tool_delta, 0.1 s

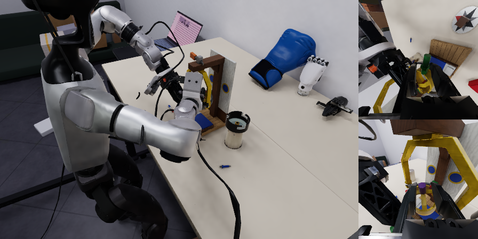R 59 413 636, 25 10 96, 97 1 -26, 29. L 6 446 613, 51 69 -51, -36 71 60, 27. Camera 585, 0 65 76, 100 1 0

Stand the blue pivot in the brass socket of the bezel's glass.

R498501500499499500501 L506499501500504501501
